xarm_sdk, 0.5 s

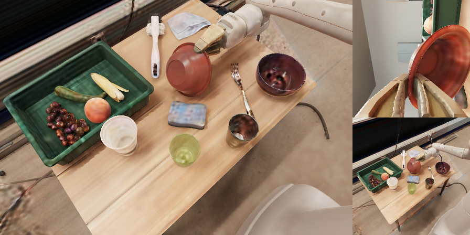R 587 -87 134, 3 100 3, -1 3 -100, 13. Camera 297 271 618, 33 -31 -89, -69 -72 -1
arm.set_servo_cartesian([586.6, -86.6, 134.0, -88.4, 0.6, -1.8])
arm.set_gripper_position(69)

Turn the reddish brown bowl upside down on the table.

arm.set_servo_cartesian([588.1, -87.5, 130.0, -86.9, 0.1, -1.9])
arm.set_gripper_position(0)
